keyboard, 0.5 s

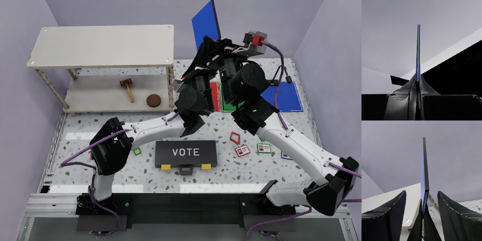R 85 486 536, -12 -26 96, 83 49 24, 46. L 53 530 554, -14 -27 95, -80 -53 -27, 5. Camera 964, -2 87 50, 100 2 0

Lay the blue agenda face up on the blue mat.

R> a1 w3 L> x5
